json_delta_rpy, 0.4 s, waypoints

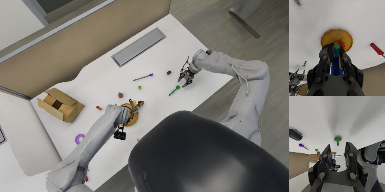R 337 -440 46, -4 45 -89, -100 -9 0, 46. L 367 51 99, 1 0 -100, 74 68 1, 15. Camera 189 17 1007, 24 -18 -95, -61 -79 0

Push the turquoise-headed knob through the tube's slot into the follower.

{"right": {"position": {"x": -0.2, "y": 0.0, "z": -0.1}, "grip": 0.39}, "left": {"position": {"x": -6.9, "y": -10.3, "z": -0.8}, "rotation": {"roll": -0.1, "pitch": -0.1, "yaw": 13.9}, "grip": 0.00}}
